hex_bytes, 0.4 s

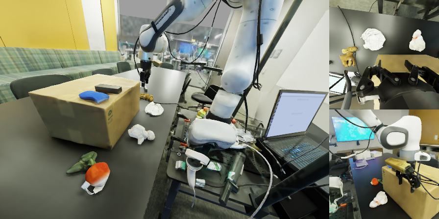R -108 242 751, 1 100 -1, -13 -1 -99, 85. Camera 512, 7 49 87, 99 -15 0

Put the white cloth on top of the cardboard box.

8AE5DE9CE8018079330C5
